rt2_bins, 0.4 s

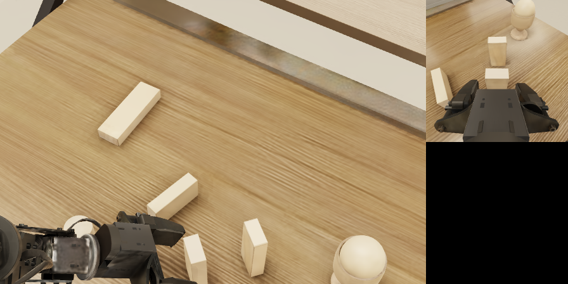R 218 16 44, 63 -54 -57, -65 -76 0, 50. Camera 3 -154 576, 53 32 -79, 53 -85 0

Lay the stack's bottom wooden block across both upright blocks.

0 128 128 153 129 132 130 0
